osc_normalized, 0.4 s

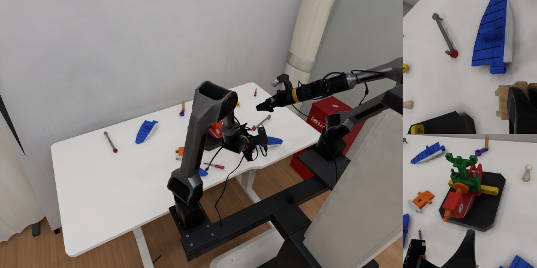R 225 -149 246, 68 43 -60, 40 -90 -19, 81. L 166 -65 109, 37 -69 -62, -77 16 -62, 9. Camera -392 449 840, 66 -33 -68, -45 -89 0

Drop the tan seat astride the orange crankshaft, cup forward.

[0.000, 0.000, 0.000, 0.000, 0.000, 0.000, -0.60, 0.000, 0.241, 0.388, 0.038, 0.201, 0.095, 1.00]
